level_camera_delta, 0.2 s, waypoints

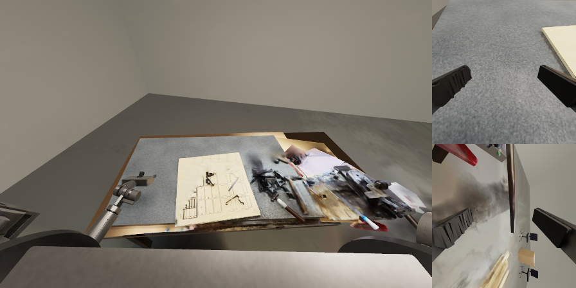R 990 842 51, 86 47 21, 51 -85 -13, 86. L -514 876 582, 3 67 74, 100 -3 -1, 96. Base. Camera 977, 0 68 73, 100 0 0

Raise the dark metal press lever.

R530508453496504492499 L500500500 B500500500
